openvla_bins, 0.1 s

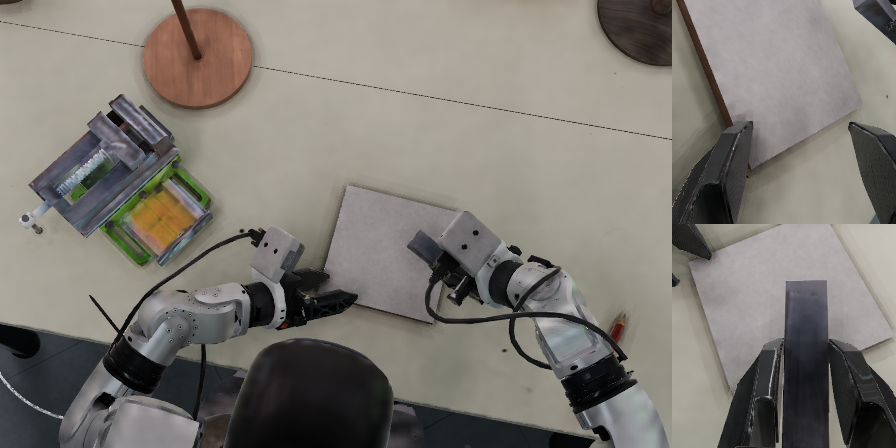R 127 41 1076, -56 -22 80, 63 -74 23, 24. L -1 77 1103, 79 -13 60, 60 35 -72, 55. Camera 1117, 0 -28 -96

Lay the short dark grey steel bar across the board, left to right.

118 119 134 128 122 109 0 128 128 128 129 127 128 172
